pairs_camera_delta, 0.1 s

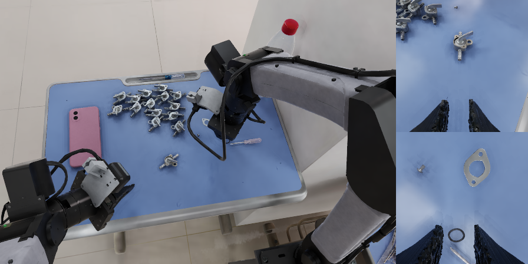R 62 -2 685, -13 42 90, 50 -75 43, 29. L -150 110 581, 59 -20 79, 64 70 -30, 20. Camera 634, 9 -45 -89

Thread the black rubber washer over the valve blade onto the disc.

R: position x=+12 y=+14 z=+4 rotation rx=-2.4 ry=+2.4 rz=-2.2 grip=+1 | L: rotation rx=+0.0 ry=-0.1 rz=-0.1 grip=+1
